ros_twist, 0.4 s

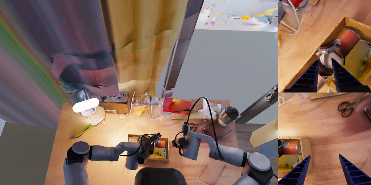R 355 -210 132, 31 -3 -95, -7 -100 0, 69. L 380 -27 65, 47 -38 -80, -77 -62 -17, 32. Camera 72 35 1328, 46 1 -89, 3 -100 0

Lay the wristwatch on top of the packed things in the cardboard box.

right_twist: {linear: {x: 0.000, y: 0.000, z: 0.000}, angular: {x: 0.00, y: 0.00, z: 0.00}}
right_gripper: {position: 0.070}
left_twist: {linear: {x: 0.003, y: 0.007, z: 0.008}, angular: {x: 0.02, y: 0.04, z: 0.00}}
left_gripper: {position: 0.000}
